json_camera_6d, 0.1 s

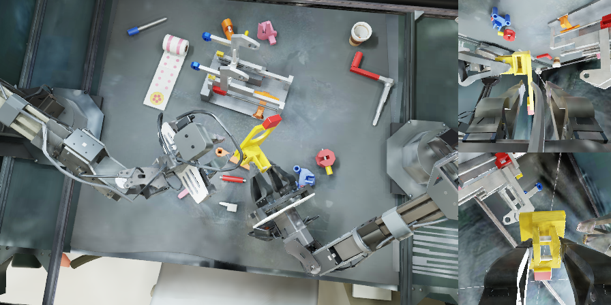R 63 23 730, -49 -83 28, -78 27 -57, 26. L -8 -8 691, 75 -29 60, -51 -83 23, 26. Camera 919, 1 -19 -98
{"right": {"position": [0.063, 0.023, 0.730], "rotation": [-0.398, 0.495, 0.773, -0.777, 0.267, -0.571], "gripper": 0.026}, "left": {"position": [-0.008, -0.008, 0.691], "rotation": [-0.430, 0.476, 0.767, -0.507, -0.830, 0.231], "gripper": 0.026}}

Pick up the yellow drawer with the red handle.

{"right": {"position": [0.061, 0.025, 0.729], "rotation": [-0.398, 0.485, 0.778, -0.772, 0.281, -0.570], "gripper": 0.000}, "left": {"position": [-0.008, -0.009, 0.685], "rotation": [-0.419, 0.474, 0.775, -0.501, -0.832, 0.237], "gripper": 0.024}}
